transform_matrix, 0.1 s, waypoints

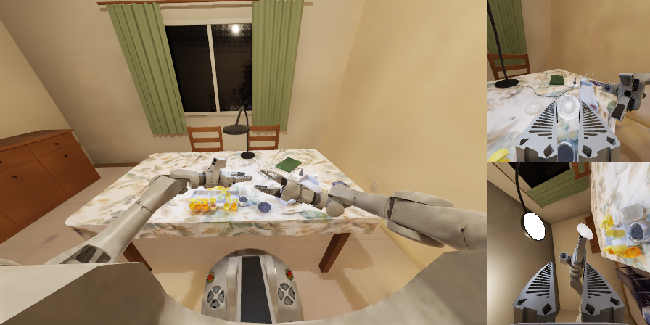R 279 -54 211, 27 93 26, -14 30 -94, 76. L 369 5 168, 51 -80 -33, -81 -57 12, 55. Base. Camera -235 24 594, 87 -1 -49, -2 -100 -2
right matrix: 0.953 -0.143 0.266 0.279 -0.214 0.305 0.928 -0.054 -0.214 -0.942 0.260 0.211; gripper: 0.076
left matrix: 0.280 -0.815 0.508 0.369 -0.207 -0.568 -0.797 0.005 0.937 0.118 -0.328 0.168; gripper: 0.055
base: 0.000 0.000 0.000

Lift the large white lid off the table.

right matrix: 0.954 -0.142 0.264 0.278 -0.212 0.302 0.929 -0.052 -0.212 -0.943 0.258 0.211; gripper: 0.078
left matrix: 0.209 -0.848 0.486 0.343 -0.120 -0.516 -0.848 0.018 0.970 0.119 -0.210 0.182; gripper: 0.049
